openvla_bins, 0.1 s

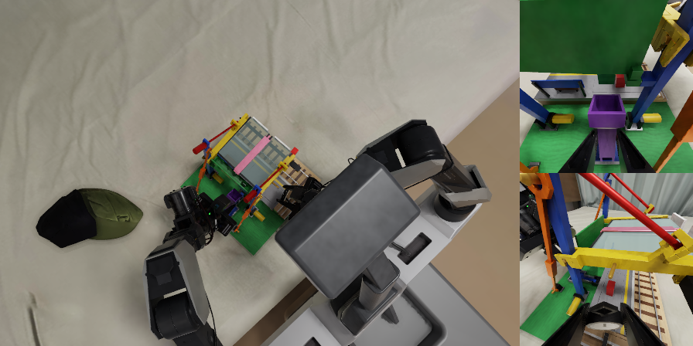R 62 56 940, -66 -19 73, 44 -88 16, 33. L -84 84 986, 41 -27 87, 74 66 -14, 19. Camera 1060, 0 -21 -98

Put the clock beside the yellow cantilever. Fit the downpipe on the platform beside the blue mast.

128 128 128 128 128 128 0 128 128 128 128 128 128 0
